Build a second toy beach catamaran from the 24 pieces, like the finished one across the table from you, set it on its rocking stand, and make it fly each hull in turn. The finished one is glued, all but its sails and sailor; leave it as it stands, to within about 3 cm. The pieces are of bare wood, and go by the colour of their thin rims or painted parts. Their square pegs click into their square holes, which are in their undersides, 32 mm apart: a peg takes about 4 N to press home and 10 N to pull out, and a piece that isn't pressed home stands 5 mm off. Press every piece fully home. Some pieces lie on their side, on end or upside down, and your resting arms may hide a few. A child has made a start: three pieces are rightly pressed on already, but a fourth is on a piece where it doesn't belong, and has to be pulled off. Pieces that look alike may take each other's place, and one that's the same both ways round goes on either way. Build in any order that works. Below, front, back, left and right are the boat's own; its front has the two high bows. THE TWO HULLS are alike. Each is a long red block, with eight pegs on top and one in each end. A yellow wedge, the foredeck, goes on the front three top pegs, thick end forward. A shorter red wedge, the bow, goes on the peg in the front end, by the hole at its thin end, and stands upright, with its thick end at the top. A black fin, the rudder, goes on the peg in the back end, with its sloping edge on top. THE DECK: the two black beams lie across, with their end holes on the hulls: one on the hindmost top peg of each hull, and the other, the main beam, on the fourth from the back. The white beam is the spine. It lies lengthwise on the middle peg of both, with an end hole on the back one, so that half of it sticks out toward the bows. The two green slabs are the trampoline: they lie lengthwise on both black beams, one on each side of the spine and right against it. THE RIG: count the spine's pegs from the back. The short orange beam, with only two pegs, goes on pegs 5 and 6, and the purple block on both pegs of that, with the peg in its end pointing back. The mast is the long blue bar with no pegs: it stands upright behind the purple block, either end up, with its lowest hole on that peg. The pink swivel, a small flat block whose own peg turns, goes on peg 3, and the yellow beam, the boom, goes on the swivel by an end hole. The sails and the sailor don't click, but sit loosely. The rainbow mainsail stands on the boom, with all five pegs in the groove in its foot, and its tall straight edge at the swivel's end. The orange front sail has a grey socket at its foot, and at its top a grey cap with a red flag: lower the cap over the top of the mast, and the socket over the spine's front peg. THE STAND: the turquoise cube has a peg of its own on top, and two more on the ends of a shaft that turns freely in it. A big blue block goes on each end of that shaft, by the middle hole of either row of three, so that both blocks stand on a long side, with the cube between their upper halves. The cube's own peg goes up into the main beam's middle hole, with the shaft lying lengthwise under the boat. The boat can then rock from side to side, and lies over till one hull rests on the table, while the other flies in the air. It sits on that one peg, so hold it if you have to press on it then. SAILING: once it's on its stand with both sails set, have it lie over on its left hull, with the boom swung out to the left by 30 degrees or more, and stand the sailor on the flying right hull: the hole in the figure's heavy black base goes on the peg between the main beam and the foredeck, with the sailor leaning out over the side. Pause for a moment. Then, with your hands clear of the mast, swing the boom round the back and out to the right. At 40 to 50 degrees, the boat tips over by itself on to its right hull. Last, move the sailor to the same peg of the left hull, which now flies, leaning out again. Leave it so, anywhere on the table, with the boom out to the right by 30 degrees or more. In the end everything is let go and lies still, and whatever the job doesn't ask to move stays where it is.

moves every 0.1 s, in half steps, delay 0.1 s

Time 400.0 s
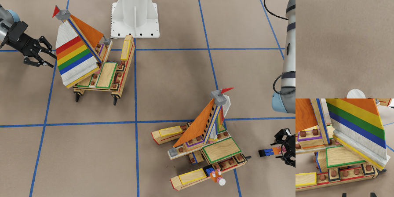C566 R406675369575561475465504406040 L639693282500600500513500401048

hold
L500500500500500500465
L500500500500500500472
L500484500500500500472
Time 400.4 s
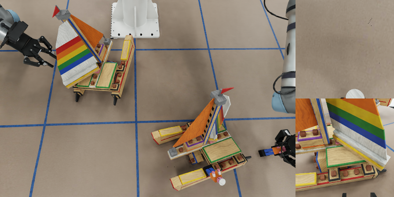C566 R406675369575561475465504406040 L639693282500600500513500401028

L500466500500500500472
L489448513506502500490
L481432527510504500490
L451428570522510501490
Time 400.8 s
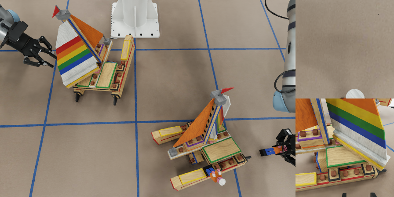C566 R406675369575561475465504406040 L639690283500600502512502401028

L427426607532516502490
L399428643532518504490
L380432668528520505490
L363440685516518507490
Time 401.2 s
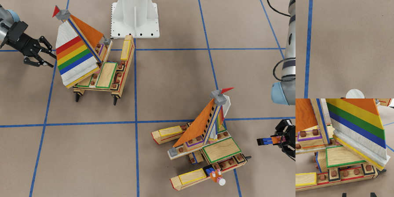C566 R406675369575561475465504406040 L630681295500599513506513401028

L354444691504516508490
L346448693490512506490
L342452690480508505490
L335454684470506501490
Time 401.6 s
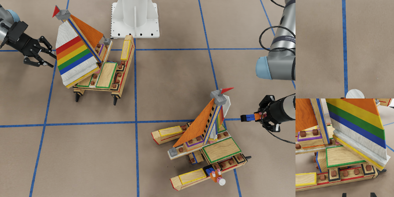C566 R406675369575561475465504406040 L612674318498599514499514401028

L327454678464504498490
L318454665460502492490
L308454653459502488490
L299452636461502480490
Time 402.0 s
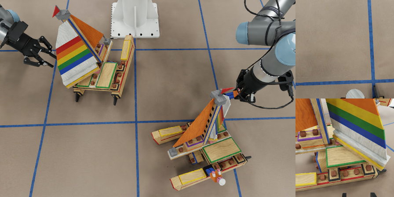C566 R406675369575561475465504406040 L588669341502600497498497400028

L292452622465502474490
L283450603476504469490
L273448587484506463490
L266450571496508460490
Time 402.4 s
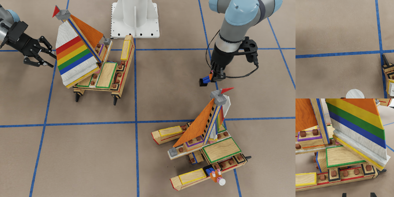C566 R406675369575561475465504406040 L566664352512598486496487401028

L263452556504510456490
L259456546514512457490
L258462540520514459490
L256468542524514467490
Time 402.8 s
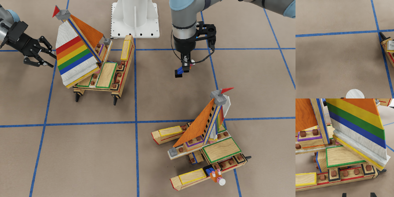C566 R406675369575561475465504406040 L538660358529595488490491401028

L254474544525514473490
L259486552521514487490
L267496559516512497490
L291504564510510506490
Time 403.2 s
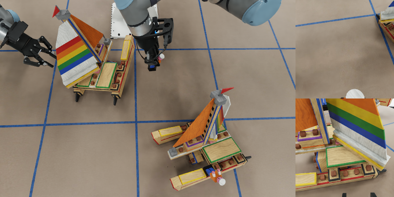C566 R406675369575561475465504406040 L509658363538593495484501401028

L313512565503508514490
L353522557499506516490
L388532547497504516490
L430536533497502512490
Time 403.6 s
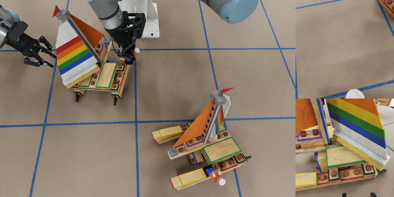C566 R406675369575561475465504406040 L488660370533594495480502402028

L461538520498500508490
L481530511
L492522506
L498514504
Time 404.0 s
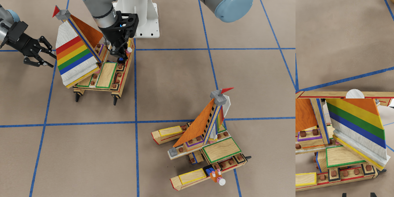C566 R406675369575561475465504406040 L483663373529595494480500402028

L500508502
L500504502
hold
hold
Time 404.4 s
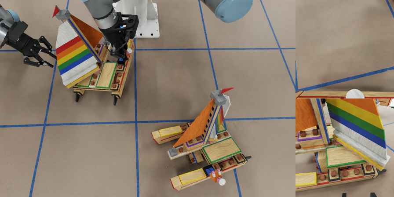C566 R406675369575561475465504406040 L483665373529595494480500402028

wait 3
L500502500
L500504500
L500506500
L502506498
L502506498
L502508498
L502506498
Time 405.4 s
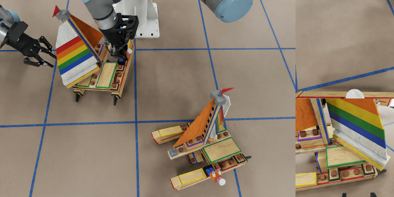C566 R406675369575561475465504406040 L483665373529595494480500402028

L502506498
L504506500
L504506500
L504506500
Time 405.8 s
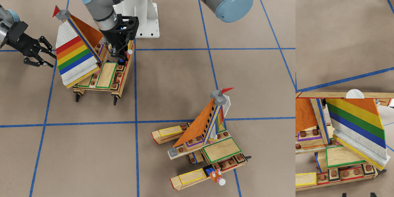C566 R406675369575561475465504406040 L484666373529595494480500402028

L504506500
L502506498
L502506498
L502506498
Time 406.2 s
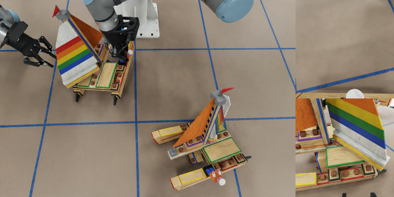C566 R406675369575561475465504406040 L484667373529595494480500402028

L502506498
L502506498
L500506500
L500506500
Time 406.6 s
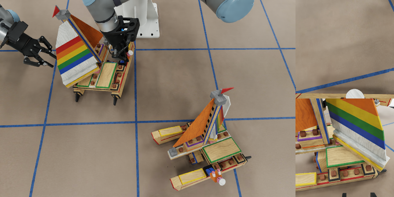C566 R406675369575561475465504406040 L484668373529595494480500402028

L500506500
hold
hold
hold
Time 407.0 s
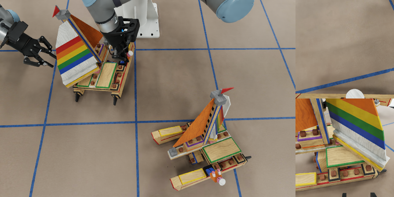C566 R406675369575561475465504406040 L484669373529595494480500402028

hold
hold
R504500494504512500460 L500500500500500500518
R511498489508524498460 L500498500500500500518
R517496483512540497460 L500498500500500500518
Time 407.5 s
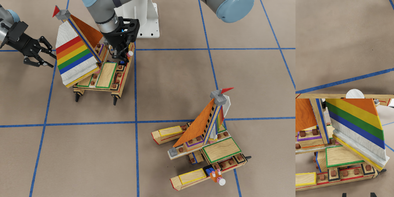C566 R406675369574562473461506408033 L484669373529595494480500402030

R521494477516554497490 L500498500500500500518
R521494479516552497475 L496484500500500500514
R519494481514546497489 L492468502
R513494487510532498500 L492446500
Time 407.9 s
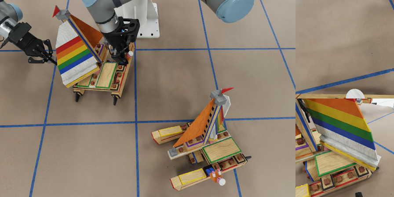C566 R409675367569563463445511417000 L484668373530595495480501402046

R508496492506520498500 L490428500
R504496496502510498500 L522412491
L553400483
L600392471
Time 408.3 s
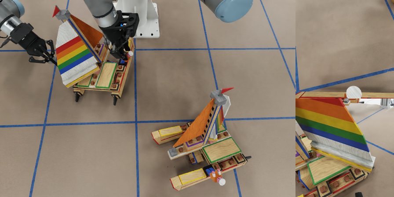C566 R409675366566563459439514422001 L485660373530595494480500402046

L638388463
L666388456
L683386453
L691386453
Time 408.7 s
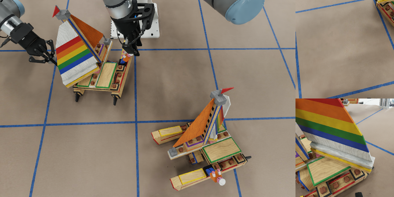C566 R410674366566563459438514423001 L501646368530595494480500402046

L695386454
L697386454
L699386452
L697388454
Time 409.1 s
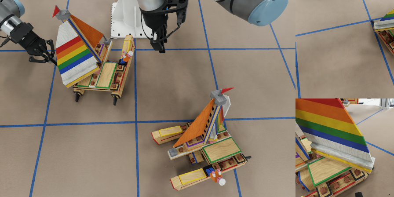C566 R410674366566563459438514422001 L525633362530595494480500402046

L695388454
L680396457
L666404460
L642418467
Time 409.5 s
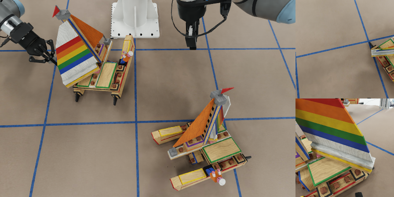C566 R410674366566563459439514422001 L547620356530595494480500402046

L622430472
L591446478
L569460483
L545474490
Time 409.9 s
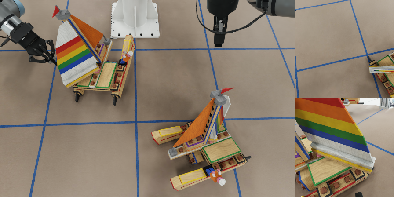C566 R410674366566563459439514422001 L561612353530595494480500402046

L526484493
L514490497
L506494498
L504496500
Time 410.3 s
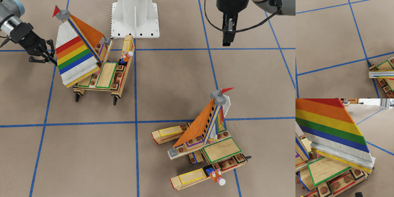C566 R410674366566563459438514422001 L564611352529595494480500402046

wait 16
R508506494
R517512489
R533524478
R548532468
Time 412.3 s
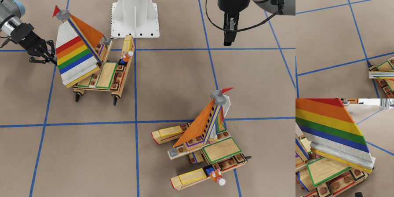C566 R411676364566563459438514422001 L565610352529595494480500402046

R558540461
R564544455500498502500
R559532441498490502500
R551520430494480504500
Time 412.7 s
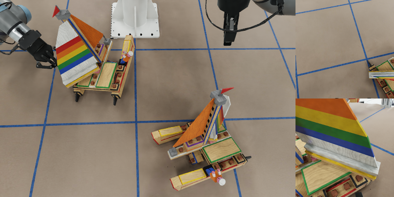C566 R417680360566563459439514422001 L565610352529595494480500402046

R546504422492470504500
R542494416490464504500
R546484416488460503500
R550480418488458501500
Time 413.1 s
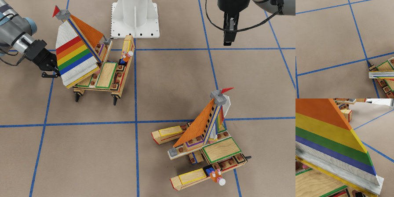C566 R423681351570563465449510415001 L565610352529595494480500402046

R556476423486458501500
R562474429486456501500
R563472431486458501500
R565472433488458503500
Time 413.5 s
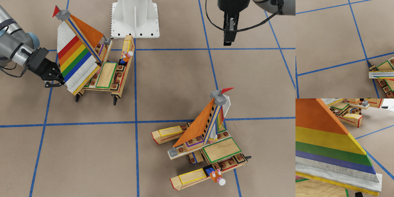C566 R430678342575562475465505407001 L565610352529595494480500402046

R560474429488464503500
R552476424490468502500
R557476435490468502500
R565474447490466502500
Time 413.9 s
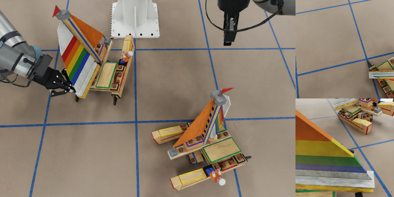C566 R437676333577562483479500402001 L565610352529595494480500402046

R576472464488462501500
R585470476488460501500
R591468488488460501500
R592468499488460503500
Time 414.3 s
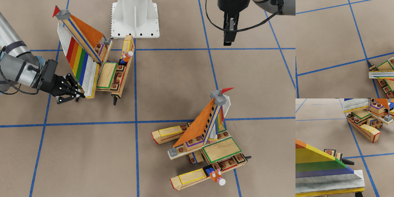C566 R446673329579561493495495400001 L565610352529595494480500402046

R592470509488460503500
R591472517488460503500
R581474520488464501500
R573478524490466502500
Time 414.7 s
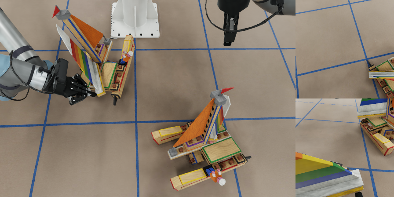C566 R457669330578562503511490401001 L565610352529595494480500402046

R557482521492474502500
R545488520494478502500
R531492516496486502500
R519496511498490500500
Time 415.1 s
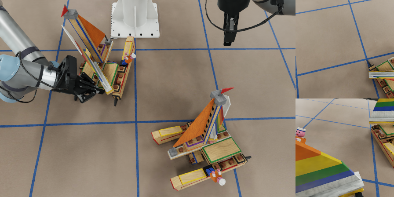C566 R463667332577563509522487403001 L565610352529595494480500402046

R512498507
R508498504
R504500504
R504500502
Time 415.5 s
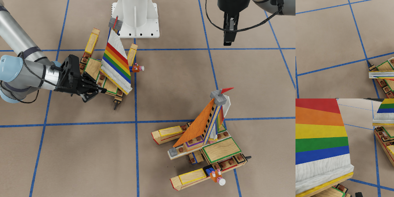C566 R464667333577563510524487404001 L565610352529595494480500402046

R502500502
hold
hold
hold
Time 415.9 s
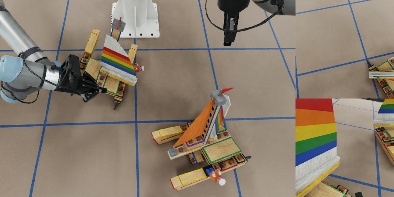C566 R465667333577563511524487404001 L565610352529595494480500402046

hold
hold
hold
R486488497500502500536
R472478497500502500536
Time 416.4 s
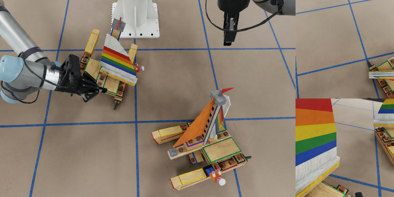C566 R465667333577563511524487404001 L565610352529595494480500402046

R451454488504506504536
R431434477506510506536
R438418455519526517522
R451406438529540525507
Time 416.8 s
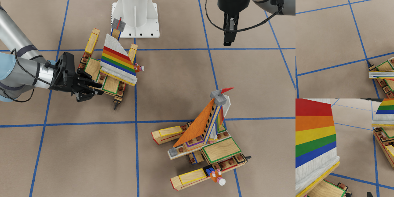C566 R459661332576564510522489403037 L565610352529595494480500402046

R482392423540550534500
R508382414546556540500
R555374433540550542500
R596366453534544542500
